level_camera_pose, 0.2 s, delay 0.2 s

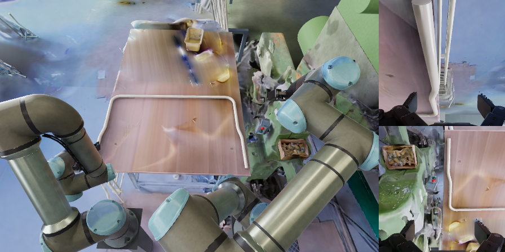R 353 623 533, 1 88 48, -100 -1 2, 88. L -490 1027 573, 3 67 74, -100 2 3, 88. Camera 1084, 2 83 56, 100 -2 0
R588656383501588548400499502088 L378757393503567574400502503088

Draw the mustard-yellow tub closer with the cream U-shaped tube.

L377759386502565576400500502088
